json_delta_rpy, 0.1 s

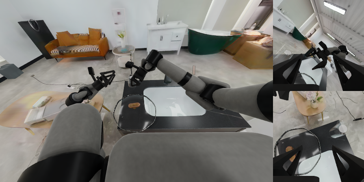R 543 96 162, 18 50 -85, 94 -34 0, 88. L 513 223 247, 59 -76 27, -66 -26 70, 90. Base. Camera 63 62 554, 70 4 -72, 1 -100 -5

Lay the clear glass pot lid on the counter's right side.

{"right": {"position": {"x": -19.7, "y": -1.5, "z": -0.6}, "rotation": {"roll": -2.7, "pitch": 0.7, "yaw": 4.1}}}
